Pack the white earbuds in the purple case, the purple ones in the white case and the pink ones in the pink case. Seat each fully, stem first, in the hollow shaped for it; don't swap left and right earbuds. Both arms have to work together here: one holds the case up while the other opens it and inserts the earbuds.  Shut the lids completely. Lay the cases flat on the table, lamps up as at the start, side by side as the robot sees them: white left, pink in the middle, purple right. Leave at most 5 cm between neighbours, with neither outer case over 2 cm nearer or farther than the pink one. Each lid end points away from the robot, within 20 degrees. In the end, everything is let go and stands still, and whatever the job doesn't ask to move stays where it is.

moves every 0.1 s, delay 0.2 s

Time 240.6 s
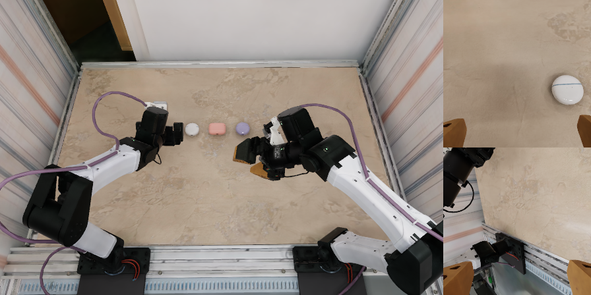C561 R513685342424564512564577492069 L454714390500565576600501499083

hold
hold
hold
hold
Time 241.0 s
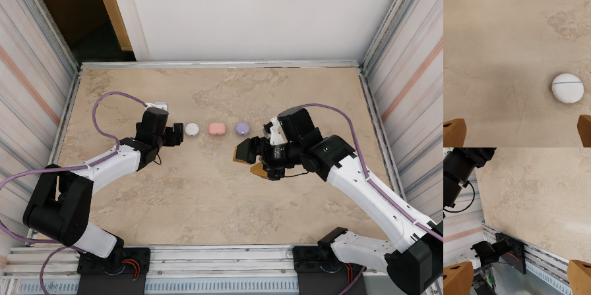C561 R513685342424564512564577492069 L454715390500566575600501499083

hold
hold
hold
hold
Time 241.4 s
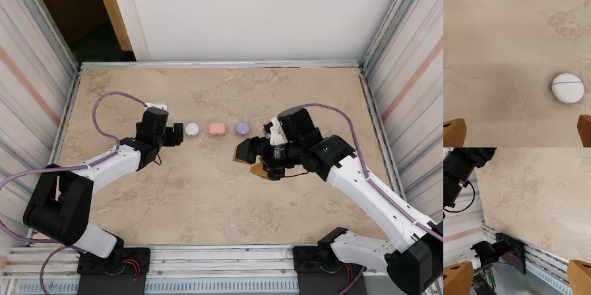C561 R513685342424564512564577492069 L454715390500566575600501499083

hold
hold
hold
hold
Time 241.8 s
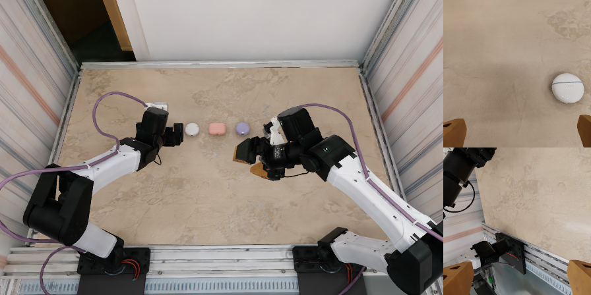C561 R513685342424564512564577492069 L454715390500566575600501499083

done
